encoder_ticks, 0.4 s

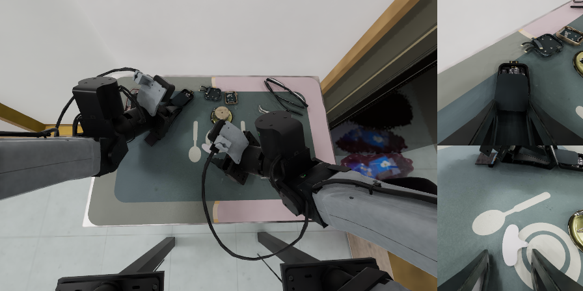R joints 27 98 31 21 -26 -23, 291 4 13, 36 68 -64, 88 -47 -2, 44. L joints -4 112 42 31 31 22, 421 112 13, 63 -57 -53, -66 -75 1, 33. Camera 171 20 453, 30 -5 -95, -5 -100 4
2355,3160,2403,2287,1747,1785,44,2001,3320,2524,2404,2403,2293,33

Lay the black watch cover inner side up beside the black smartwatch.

2343,3068,2436,2159,1725,1814,67,2000,3238,2547,2293,2417,2273,30
